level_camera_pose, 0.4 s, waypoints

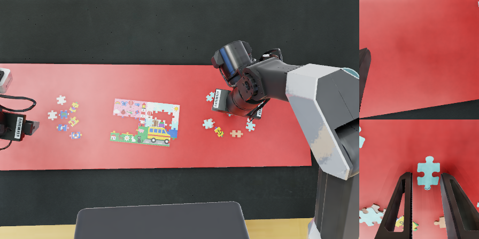R 190 833 188, 0 100 1, 98 0 -19, 24. L -281 769 146, 5 96 27, 99 -1 -16, 95. Camera 852, 8 98 19, 100 -8 0
R547708297500600501598500481024 L430692286505596527599499484095

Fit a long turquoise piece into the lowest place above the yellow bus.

R548709297500600500598500481017
